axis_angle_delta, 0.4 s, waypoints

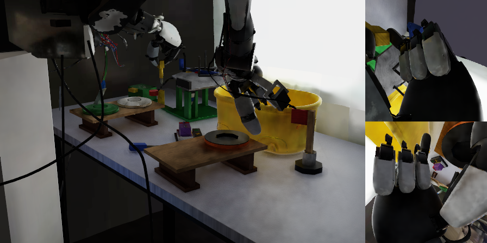R 362 -217 116, 0 0 -100, -72 -69 0, 68, tips 31 120 77, 34 27 83, 22 77 10, 38 76 -3, 52 74 -17. L 506 368 164, 1 2 -100, 99 -13 0, 18, tips 33 -90 72, 34 -46 74, 21 -71 12, 36 -70 -1, 51 -70 -13. Camera -400 -886 438, 60 74 -30, 78 -63 0

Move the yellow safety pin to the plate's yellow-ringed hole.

right position: 0.0 -0.1 0.0; rotation: 0.61 0.28 -0.74 0.1; gripper: 7.4; thumb: 0.0 -0.1 0.0; index: 0.0 0.1 0.0
left position: 4.1 -2.1 6.1; rotation: -0.26 -0.41 0.87 12.0; gripper: 0.0
